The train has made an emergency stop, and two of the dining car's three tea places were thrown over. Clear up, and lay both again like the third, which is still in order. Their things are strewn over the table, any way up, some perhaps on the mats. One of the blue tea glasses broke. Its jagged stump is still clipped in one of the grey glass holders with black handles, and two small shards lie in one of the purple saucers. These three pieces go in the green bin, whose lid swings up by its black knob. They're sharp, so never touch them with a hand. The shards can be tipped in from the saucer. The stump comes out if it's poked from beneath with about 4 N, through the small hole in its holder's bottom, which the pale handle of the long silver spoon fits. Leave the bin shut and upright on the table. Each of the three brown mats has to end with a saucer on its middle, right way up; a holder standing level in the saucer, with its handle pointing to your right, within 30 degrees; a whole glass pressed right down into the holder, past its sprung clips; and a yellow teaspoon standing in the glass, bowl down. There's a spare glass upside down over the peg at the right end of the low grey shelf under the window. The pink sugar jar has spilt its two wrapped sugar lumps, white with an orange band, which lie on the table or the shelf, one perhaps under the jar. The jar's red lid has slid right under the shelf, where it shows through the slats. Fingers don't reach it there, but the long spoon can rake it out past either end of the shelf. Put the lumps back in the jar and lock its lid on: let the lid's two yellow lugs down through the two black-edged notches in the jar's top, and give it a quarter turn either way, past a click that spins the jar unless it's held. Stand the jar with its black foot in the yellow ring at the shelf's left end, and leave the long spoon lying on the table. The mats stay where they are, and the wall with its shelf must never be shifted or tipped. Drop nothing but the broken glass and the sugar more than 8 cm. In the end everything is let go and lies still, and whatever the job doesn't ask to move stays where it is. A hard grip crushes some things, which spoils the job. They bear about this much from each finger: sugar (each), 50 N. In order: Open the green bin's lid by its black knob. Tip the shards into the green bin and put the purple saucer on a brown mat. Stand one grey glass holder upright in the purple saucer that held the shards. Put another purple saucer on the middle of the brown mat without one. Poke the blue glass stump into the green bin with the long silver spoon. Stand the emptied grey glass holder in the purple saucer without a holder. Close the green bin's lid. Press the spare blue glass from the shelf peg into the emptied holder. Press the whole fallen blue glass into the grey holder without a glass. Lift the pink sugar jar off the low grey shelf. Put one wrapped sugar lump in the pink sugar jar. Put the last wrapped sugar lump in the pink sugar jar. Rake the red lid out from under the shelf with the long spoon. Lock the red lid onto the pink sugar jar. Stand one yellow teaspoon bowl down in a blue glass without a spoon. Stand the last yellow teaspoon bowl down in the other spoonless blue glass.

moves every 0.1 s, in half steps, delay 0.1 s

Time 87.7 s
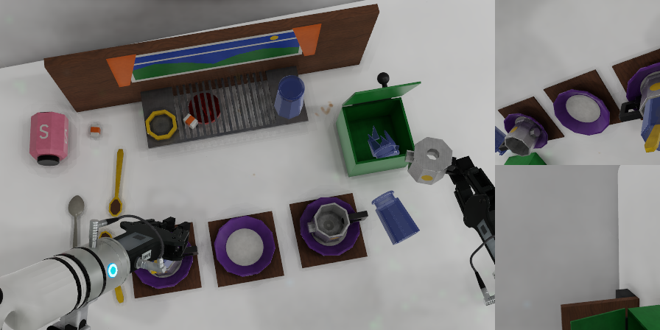C573 R571703310468516593502599484028e570650249 L477700288542580543411528536015e411592236

L517506497516530511500e498516500
L517504497516528511500e498516498
L515506497516528511500e498516498
L517506495518530514500e498516498
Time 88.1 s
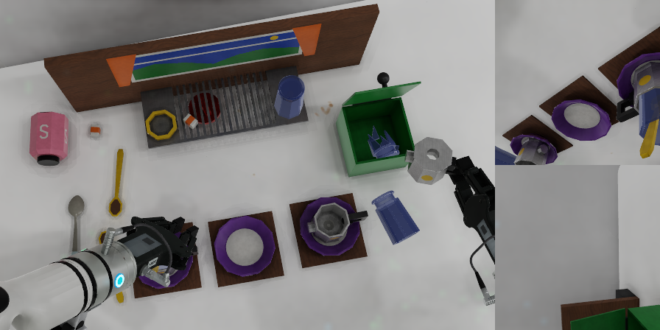C573 R571703310468516593502599484028e570650249 L480700288545578543419515557015e411595235

L517504495520532514500e498518498
L517504495518530512500e498518498
L517504495520532512500e498518498
L519504497520532514500e498518498
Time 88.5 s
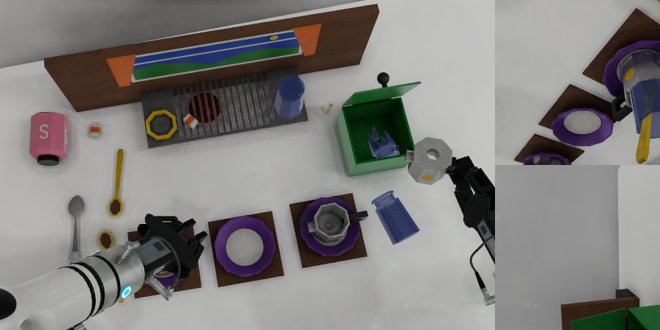C573 R571703310468516593502599484028e570650249 L483701287547577543434499575015e410598235

L519504497522532514500e500520498
L517506497520530512500e499520496
L517506495523534517500e499520496
L519502497522532514500e501520496
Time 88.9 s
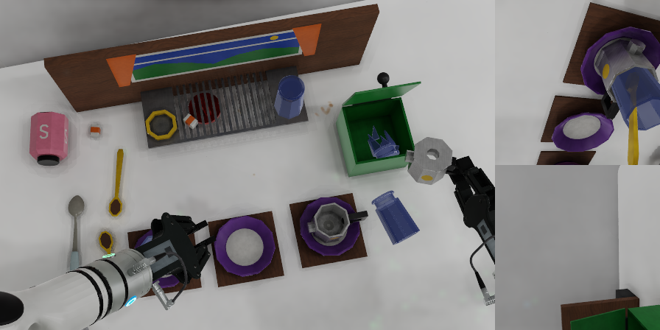C573 R571703310468516593502599484028e570650249 L486702287550575544455479587015e410602234

L521502496522532514500e499520496
L519504495522530514500e499520496
L517504495524532515500e501520494
L519502495526534515500e499520494
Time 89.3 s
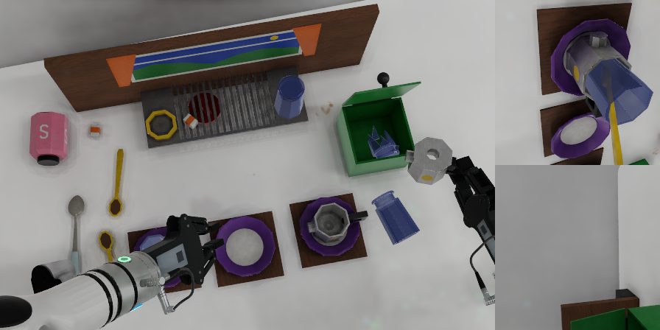C573 R571703310468516593502599484028e570650249 L489703286552573544480460590015e410606233

L519502497526534515500e501520494
L519502497526532515500e501520494
L517502497526532515500e501520494
L517502497527532517500e501520492
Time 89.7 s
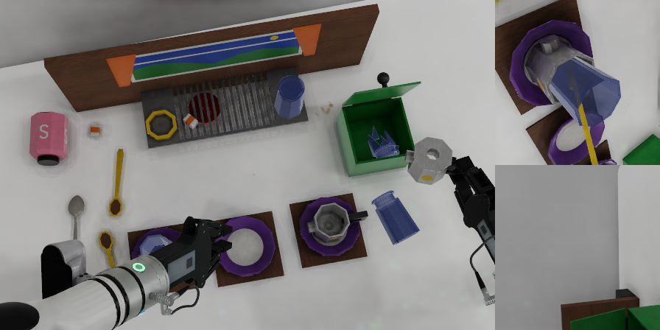C573 R571703310468516593502599484028e570650249 L493703286555571545508443582015e410609232

L516502499527530517500e501522492
L519502497527532517500e501522492
L519500497527532517500e501520492
L514500499525530517500e502520490
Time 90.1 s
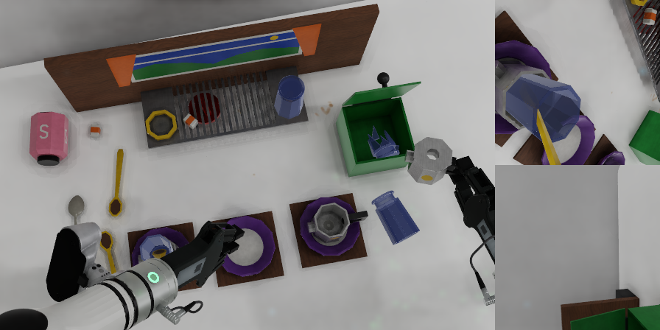C573 R571703310468516593502599484028e570650249 L496703285557568545534430563015e410613230

L514502499527532517500e502520490
L514502499527530517500e502520490
L514500499529530518500e502520490
L514500499529530518500e502520490
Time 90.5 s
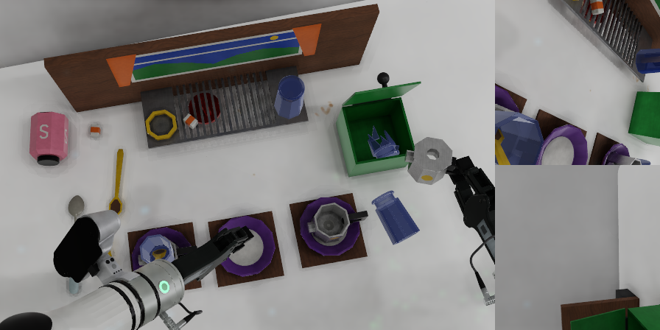C573 R571703310468516593502599484028e570650249 L498703285559567546556426537015e410617228

L514502499529530520500e504522491
L512502500529528520500e504522489
L512502500527528519500e504520489
L512500500527528519500e504520489
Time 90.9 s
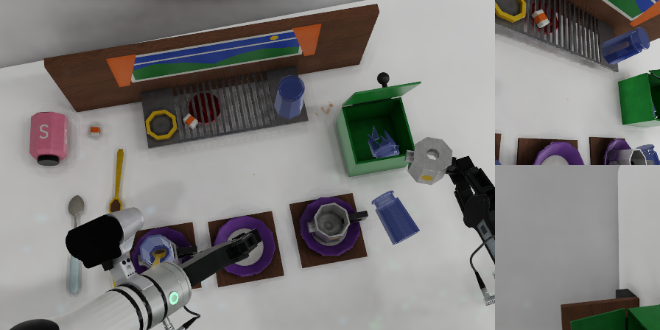C573 R571703310468516593502599484028e570650249 L501703285560565547571430506015e411621226

L510500502527526517500e504518489
L508502501529526520500e504518489
L510500502529526520500e504520489
L510500502529526520500e504520489
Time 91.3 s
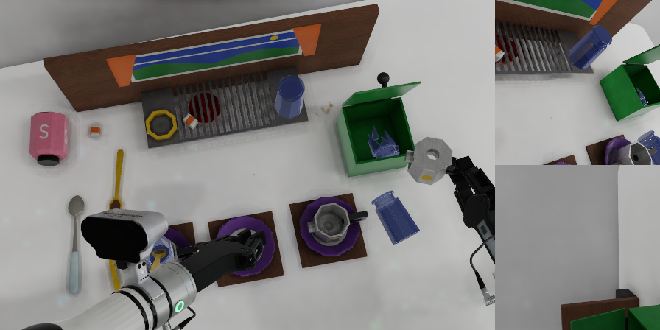C573 R571703310468516593502599484028e570650249 L502703286560563549579443477015e411624223

L508502501529526522500e504518489
L506502503529524522500e506518489
L507500503527524521500e507518487
L505500505529526522500e507518487
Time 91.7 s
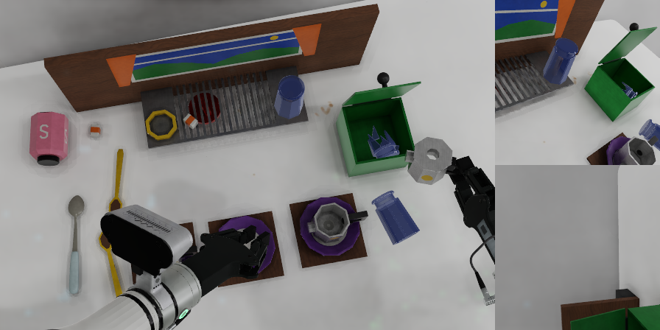C573 R571703310468516593502599484028e570650249 L504703286560562550579464451015e412628221

L506500503525522519500e507518487
L504502503527522521500e507518487
L505500505527522521500e506518489
L505500505527522521500e506516489
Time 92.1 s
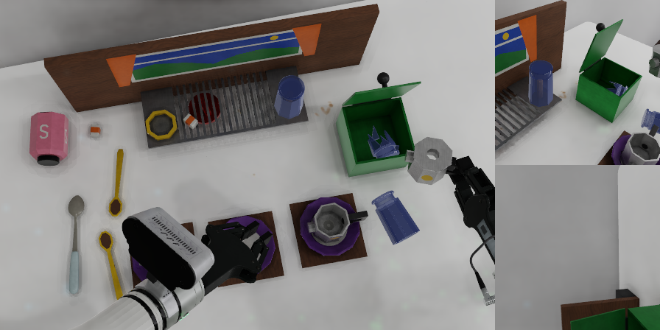C573 R571703310468516593502599484028e570650249 L504703287559561552572488432015e413631218

L501502504525520521500e506516489
L499502506524520523500e507516487
L499502506524520523500e508516487
L501502504523518521500e508516487
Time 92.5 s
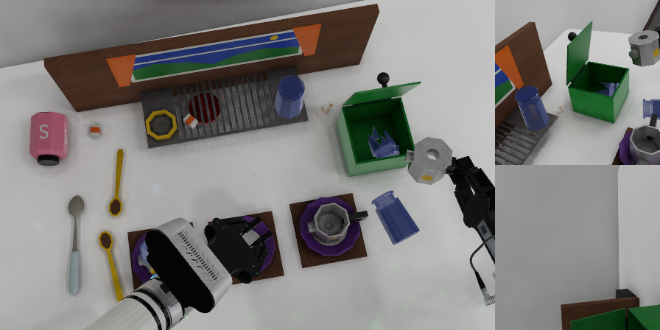C573 R571703310468516593502599484028e570650249 L504703289558560555560514421015e414634216

L501502506523518521500e508514489
L499500508524518523500e508514489
L497500506522518522500e508514487
L499500506522518522500e508514487
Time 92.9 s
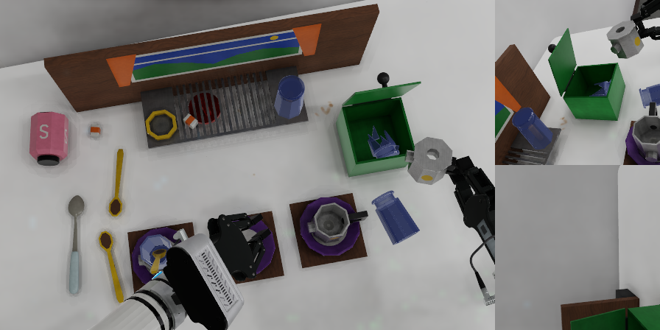C573 R571703310468516593502599484028e570650249 L504704290556560557544537418015e415637213

L501500504521516520500e508512489
L499502506521516520500e508512489
L497502507521516520500e508512489
L497500506519514520500e508512489
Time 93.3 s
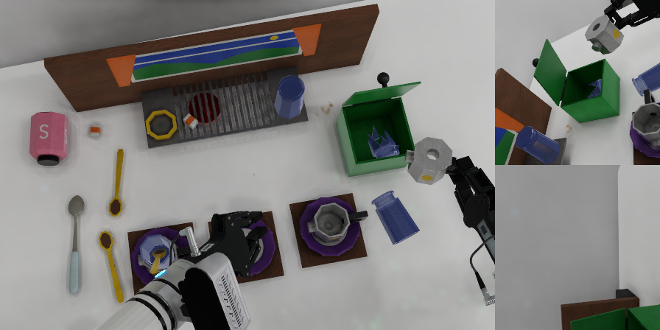C573 R571703310468516593502599484028e570650249 L503704291554559560527555421015e417639211

L497498506519514520500e508510489
L497500506518514522500e508510489
L497500506517514519500e508510491
L497500506515514519500e508510491
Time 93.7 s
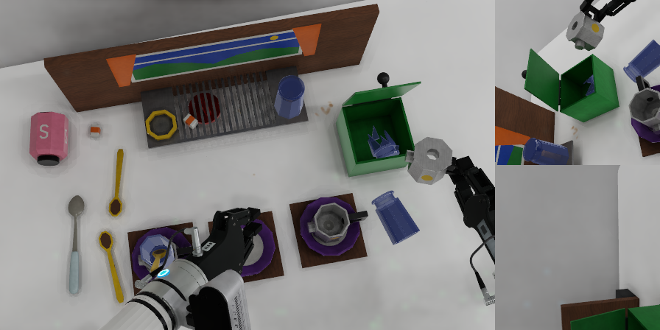C573 R571703310468516593502599484028e570650249 L502704292552559562509569428015e418641209

L497500506515512517500e508510491
L497502504515512517500e508510491
L497502504515512519500e508508491
L497500506513510517500e508508491
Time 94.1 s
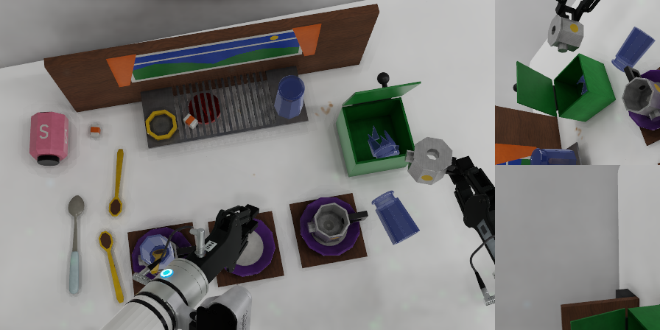C573 R571703310468516593502599484028e570650249 L501705293550558564492576436015e419642207

L495498505513510517500e506508491
L495498503512510514500e506506491
L497500504512510514500e505506493
L497500504510508512500e507506495
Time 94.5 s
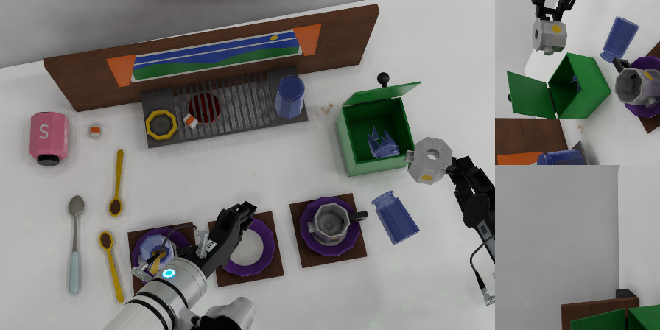C573 R571703310468516593502599484028e570650249 L500705294548558566478580445015e420644205

L497500504510508514500e507506495
L497500504510508512500e507506495
L497500504508508512500e505506495
L497500504508506512500e505506495
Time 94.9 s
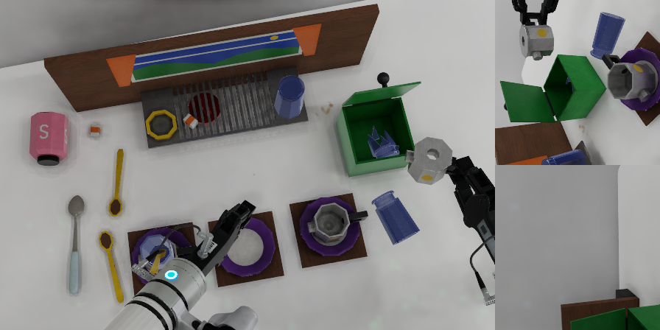C573 R571703310468516593502599484028e570650249 L499705295547558567468582452015e421645204

L498500502506504509500e505504497
L500500500504506509500e505504497
L500500502505506507500e505504497
L500498502503502505500e505504497
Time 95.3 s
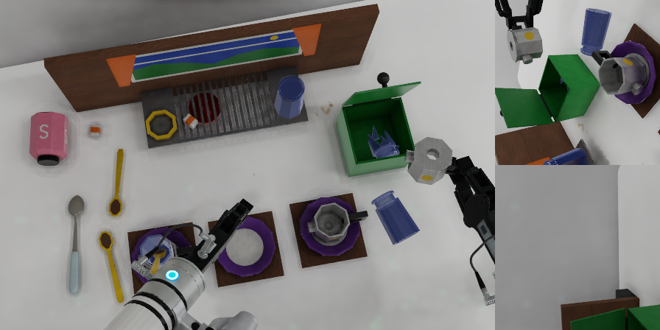C573 R571703310468516593502599484028e570650249 L498705296546558568461581457015e422645203

L500500500503502505500e502502498
L500498500503504505500e502502498
L502500500503504505500e502502498
Le502502500
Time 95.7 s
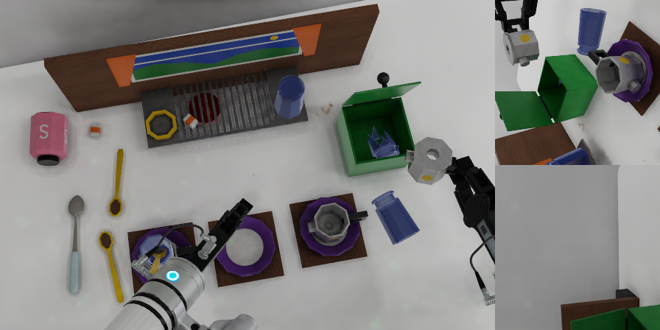C573 R571703310468516593502599484028e570650249 L498705296545558568457581460015e422646203

Le502502500
hold
hold
hold
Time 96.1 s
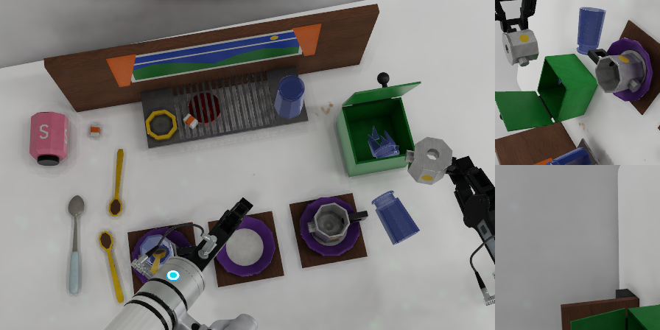C573 R571703310468516593502599484028e570650249 L498705296545557568457581460015e422646203

hold
hold
hold
R504484503 L503486494497504493540
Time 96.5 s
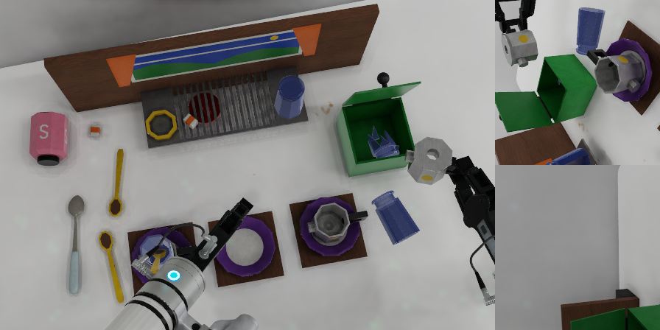C573 R571703310468516593502599484028e569649250 L498705296545558568457581460015e422645203

R505468505 L506474489496508489540
R506442511 L506462479495514483533
R508428514 L508460469492516478514
R507428516498504498490 L507478471490518476505
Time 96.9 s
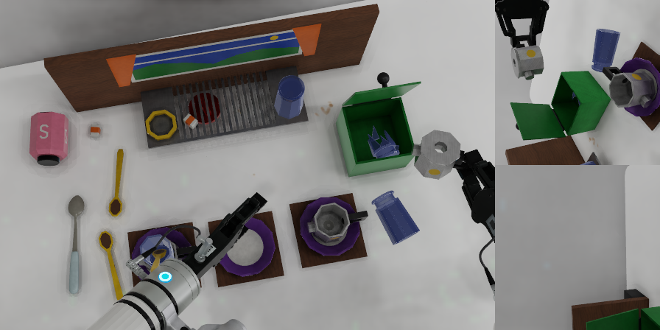C573 R572696311468517593501599483028e566646254 L501699292556555562463584459059e416639207

R508434514493508497490 L513500474492518476500
R495458507477520494490 L509512496497512485500
R485478503465532491490 L517514509500506492500
R472490499461536493490 L515506509
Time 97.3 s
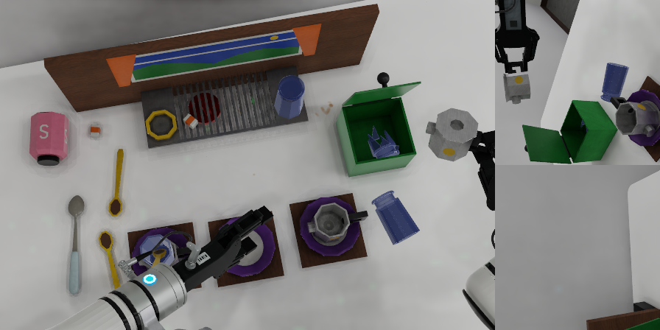C573 R573686312480529594501596471028e556634263 L503700288569549554471586458061e411630214

R472490499463538493490 L510500500
R469490500464538495490e450320537
R467490500465540500490e481308527
R467490502468546506490
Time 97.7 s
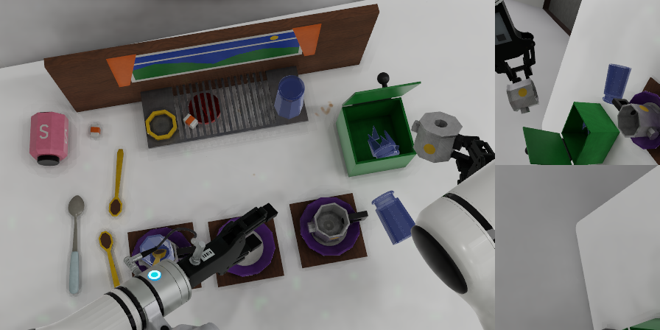C573 R568687310508556583494583445028e540603270 L505700289570548553472587459061e412631215

R466494498468548508490
R458498496469550515490
R452500495470552519490
R447506492471552525490
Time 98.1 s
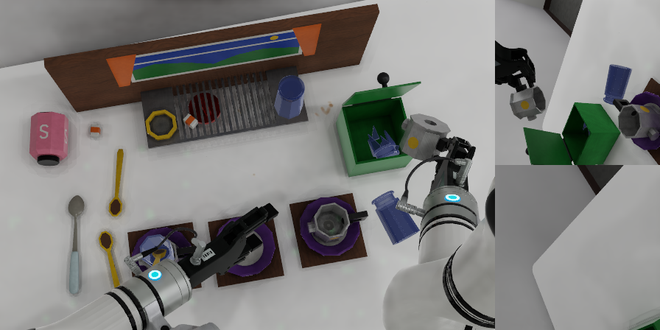C573 R562687308530575560470567432028e542574269 L505700289570548553472587459061e412631216

R441510489474552532490
R442514485476544540490
R444516483477538547490
R450516485480524551490
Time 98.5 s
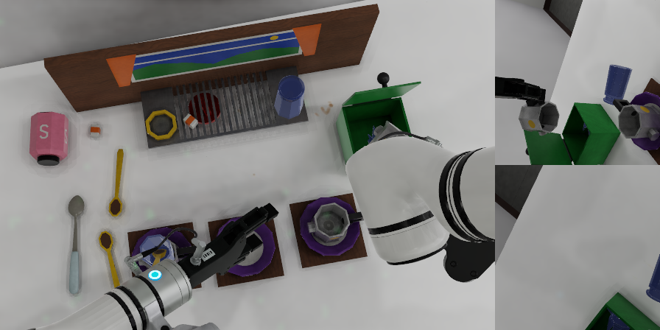C573 R550690305525591534436541435028e553567271 L505700289570548553472587459061e412631216

R452518487486514554490
R456518484488500553490
R456516486488492553490
R464516485488486553490
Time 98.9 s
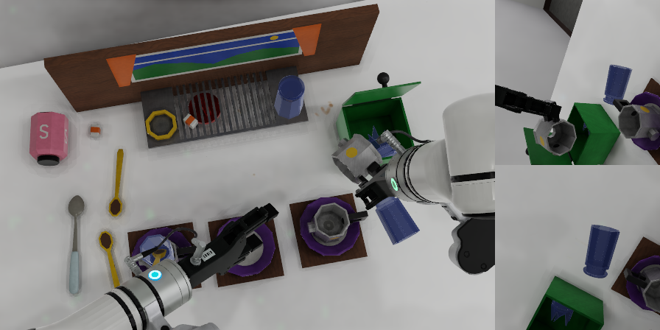C573 R539693301490597522424507436028e574568275 L505700289570548553472587459061e412631216

R466516487488484553490
R474516489488486543490
R489512496490496531490
R494518491488492532490
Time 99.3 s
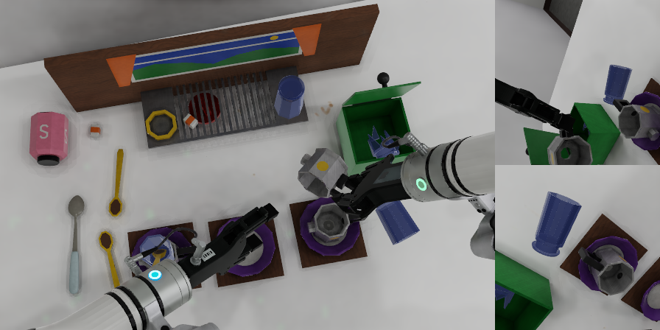C573 R531696298457590511438480425028e599584274 L505700289570548553472587459061e412631216

R477520483486476540490
R476530477478476543490
R472540466477478534490
R458540466482478529490
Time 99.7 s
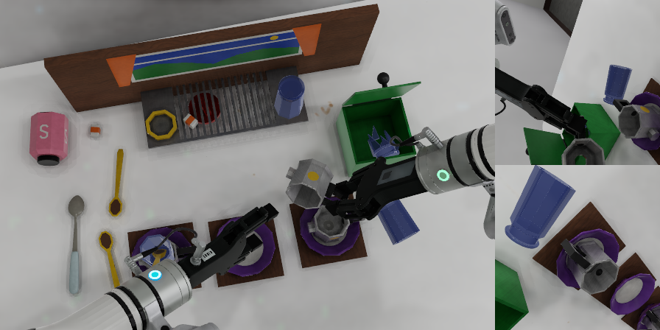C573 R527700296435576494461460417028e611609267 L505700289570548553472587459061e412631216

R459536468489488516490
R466534473493500507490
R483520485
R497510495
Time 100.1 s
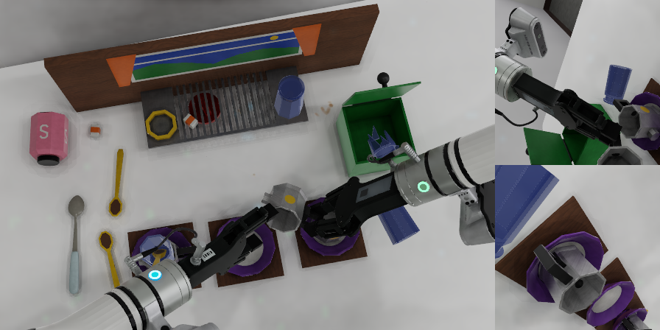C573 R520707290428568484472451418028e605622266 L505700289570548553472587459061e412631216

hold
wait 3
L511510508500500498500
L523520517503498494500
L533524520505498493500
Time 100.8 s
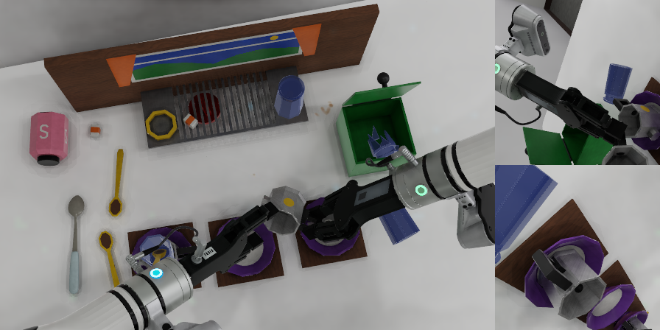C573 R520707290428568484472451418028e605623266 L506702290570547554473587459061e413633216

L535524521507498493500
L527518517505498495500
L522514510503498494500
L511506506503500496460
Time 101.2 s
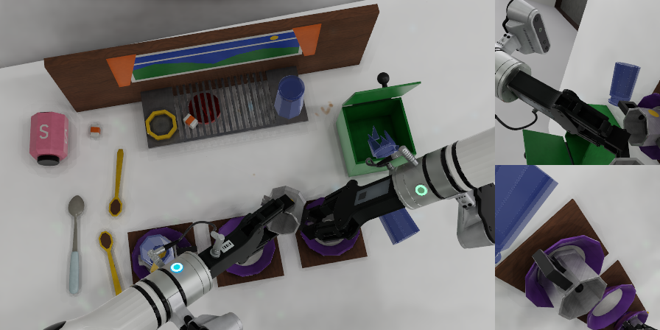C573 R520707290428568484472451418028e605623266 L511706294571542556477589462061e420640217

L504502501500500500460
L500504500500500502460
L500504500500500502460
L498504500500500500460
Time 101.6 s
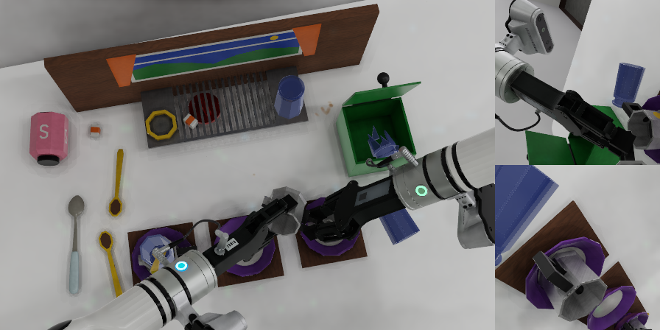C573 R520708290429568484472451418028e605623266 L512706294571541557478590463049e421641217

L498504500
hold
hold
hold
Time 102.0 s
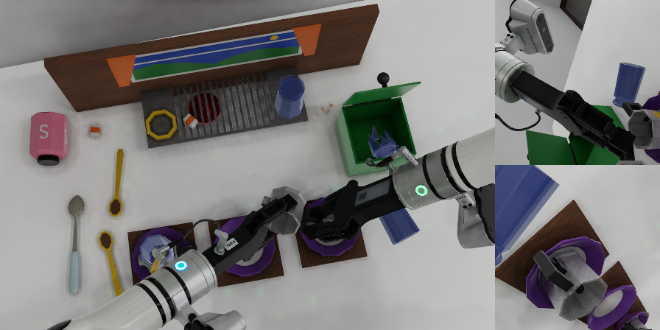C573 R520708290429568484472451418028e605623266 L512706294572541557478590463049e421641217

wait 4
R500498500500500500514
R500498500500500500511
R500498500500500500509
R505506497 L505486505
R505506497 L505488505
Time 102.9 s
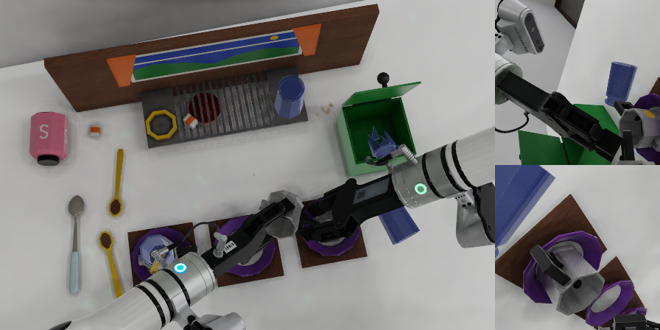C573 R519707290428567484472450418038e605623266 L512708294571542556477589462049e421641217

R505504497 L504492503
R516492501 L498498500488494500490
R528480505 L493502497478488500490
R541464510502498498500 L483506495463482501490
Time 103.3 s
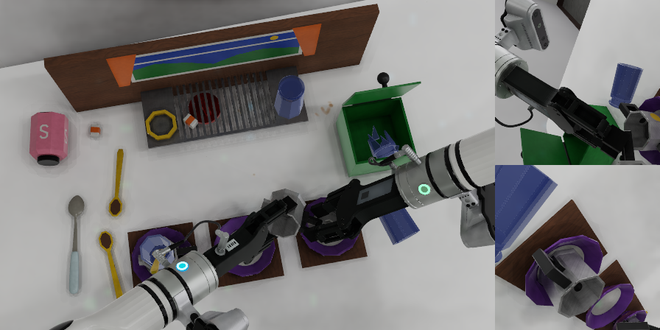C573 R521706290429568484472451418038e606622266 L512707294570544556479588456049e420640218

R547452511504496499500 L475510491453478503490
R553442520516474493500 L471506491448478505490
R556436527529452487500 L472508489446476504490
R545434543538438483490 L469506490446476504490
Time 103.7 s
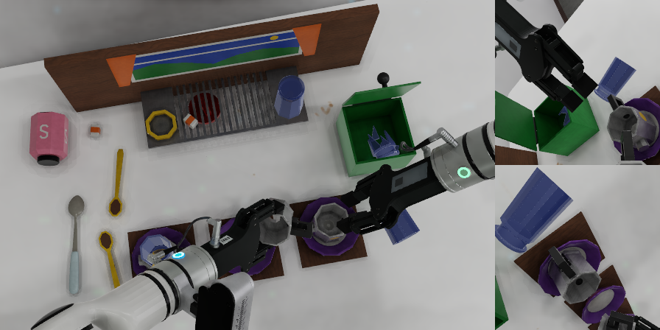C573 R532696293434572480482459411038e609614268 L508709291561563547489566426049e418634223

R541442542538434481490 L472506489444476504490
R528448546538432481493 L469506490446476504490
R526454548536430480500 L469508494446476504490
R519458548536428480500 L471516494449478503490
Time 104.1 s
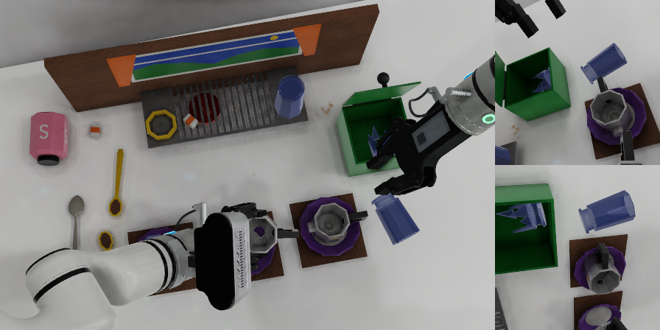C573 R540685302456586475525485404029e599601276 L503711288553580528504530405049e418622236

R517462550536428480500 L476520496453478501490
R514470556536426480500 L489528494465484502490
R513474559536426482500 L499532494478490500490
R509480563536428484500 L503518494490496500490
